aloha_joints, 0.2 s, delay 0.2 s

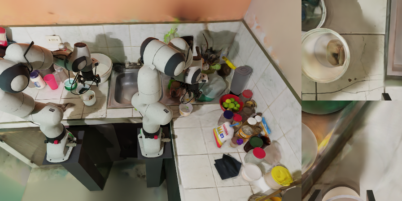R joints -41 -5 -9 -154 -19 149 17, 256 -634 123, -10 -12 -99, -77 -62 16, 54. L joints -16 -20 -16 -153 -3 131 -29, 339 119 206, 0 6 -100, 1 -100 -6, 88. Camera -599 -267 1189, 62 -3 -78, -5 -100 0
[-0.275, -0.346, -0.271, -2.668, -0.057, 2.291, -0.505, 1.00, -0.721, -0.080, -0.156, -2.687, -0.326, 2.599, 0.299, 0.61]

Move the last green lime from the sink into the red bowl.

[-0.245, -0.369, -0.162, -2.747, -0.089, 2.367, -0.336, 1.00, -0.655, -0.266, -0.049, -2.883, -0.423, 2.636, 0.394, 0.62]
